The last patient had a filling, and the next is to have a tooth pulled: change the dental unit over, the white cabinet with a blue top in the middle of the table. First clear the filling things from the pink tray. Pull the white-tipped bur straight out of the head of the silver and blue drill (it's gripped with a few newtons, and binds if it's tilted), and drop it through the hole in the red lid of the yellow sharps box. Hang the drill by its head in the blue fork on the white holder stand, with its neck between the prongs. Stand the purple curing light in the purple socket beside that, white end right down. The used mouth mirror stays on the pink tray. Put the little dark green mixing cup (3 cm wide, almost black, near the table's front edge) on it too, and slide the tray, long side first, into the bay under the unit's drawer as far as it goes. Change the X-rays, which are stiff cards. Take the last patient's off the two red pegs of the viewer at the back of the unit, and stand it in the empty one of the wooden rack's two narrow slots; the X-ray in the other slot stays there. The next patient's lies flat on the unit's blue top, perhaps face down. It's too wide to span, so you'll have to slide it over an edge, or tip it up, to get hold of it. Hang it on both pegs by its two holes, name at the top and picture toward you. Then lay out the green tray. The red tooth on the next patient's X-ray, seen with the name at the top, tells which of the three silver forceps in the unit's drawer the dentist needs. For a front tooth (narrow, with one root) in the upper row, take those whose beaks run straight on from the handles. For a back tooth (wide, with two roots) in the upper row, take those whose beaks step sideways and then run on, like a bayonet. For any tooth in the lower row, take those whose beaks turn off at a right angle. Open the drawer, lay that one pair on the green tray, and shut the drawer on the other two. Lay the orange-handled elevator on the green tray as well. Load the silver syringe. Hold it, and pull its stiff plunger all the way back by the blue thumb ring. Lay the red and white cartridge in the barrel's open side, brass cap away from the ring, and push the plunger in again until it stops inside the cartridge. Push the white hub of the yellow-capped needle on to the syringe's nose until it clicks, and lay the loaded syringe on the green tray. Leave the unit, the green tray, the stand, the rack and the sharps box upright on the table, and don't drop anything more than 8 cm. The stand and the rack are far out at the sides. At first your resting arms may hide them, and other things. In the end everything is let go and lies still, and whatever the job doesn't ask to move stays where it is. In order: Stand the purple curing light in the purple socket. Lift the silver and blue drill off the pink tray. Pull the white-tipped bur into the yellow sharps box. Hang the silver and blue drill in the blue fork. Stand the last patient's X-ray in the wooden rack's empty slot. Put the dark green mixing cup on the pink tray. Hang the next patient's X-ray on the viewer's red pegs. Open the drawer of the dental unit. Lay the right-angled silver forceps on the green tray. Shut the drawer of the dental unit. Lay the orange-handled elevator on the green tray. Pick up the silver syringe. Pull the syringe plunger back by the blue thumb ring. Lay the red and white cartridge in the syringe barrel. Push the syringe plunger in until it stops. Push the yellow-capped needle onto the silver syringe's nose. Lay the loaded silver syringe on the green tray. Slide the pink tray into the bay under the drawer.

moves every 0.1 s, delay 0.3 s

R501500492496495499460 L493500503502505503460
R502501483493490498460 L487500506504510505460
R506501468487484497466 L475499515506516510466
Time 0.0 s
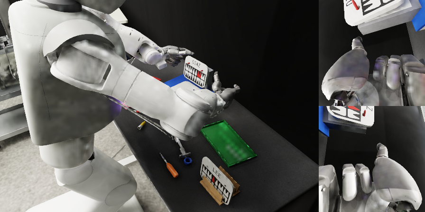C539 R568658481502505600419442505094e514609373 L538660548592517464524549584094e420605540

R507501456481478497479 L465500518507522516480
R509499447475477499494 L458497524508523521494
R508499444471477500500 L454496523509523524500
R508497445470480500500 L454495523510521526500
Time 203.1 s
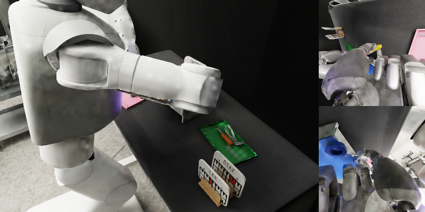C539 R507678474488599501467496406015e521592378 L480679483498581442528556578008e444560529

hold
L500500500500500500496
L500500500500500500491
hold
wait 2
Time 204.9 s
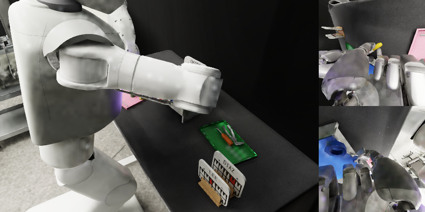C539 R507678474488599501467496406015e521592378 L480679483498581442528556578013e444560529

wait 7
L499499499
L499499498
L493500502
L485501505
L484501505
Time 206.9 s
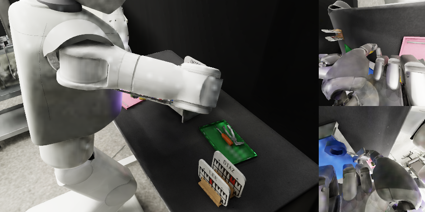C539 R507678474488599500467496406015e521592378 L471680485498581442528556578001e441560532

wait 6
L502500500
L503500499
hold
L501500500
L502500500
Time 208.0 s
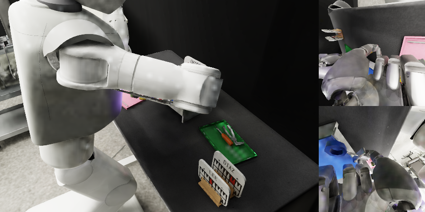C539 R507678474488599500467496406015e521592378 L472680484498581442528556578000e441560532

L502500499
L502500499
hold
L501500499
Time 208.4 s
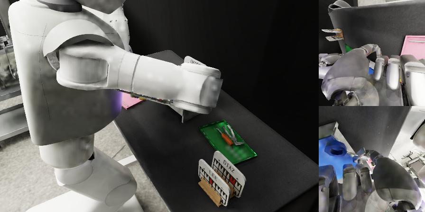C539 R507678474488599500467496406015e521592378 L473680484498581442528556578000e442561531

hold
L501500500
L501501500
L501501499
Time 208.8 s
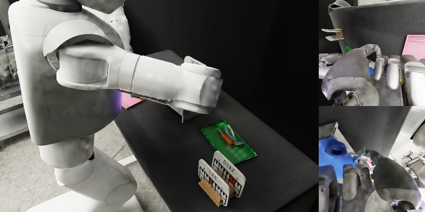C539 R507678474488599500467496406015e521592378 L474680484498581442528556578000e442560531

L501500499
hold
L502500500
L502500499
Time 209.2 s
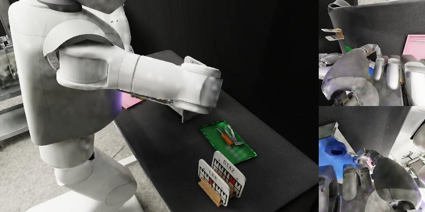C539 R507678474488599500467496406015e521592378 L474680484498581442528556578000e442561531

L502500499
L503500499
L503499499
L500500500
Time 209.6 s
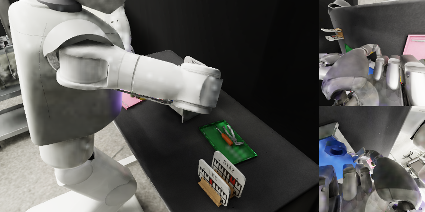C539 R507678474488599500467496406015e521592378 L475680483498581442528556578000e443561531

hold
hold
hold
hold
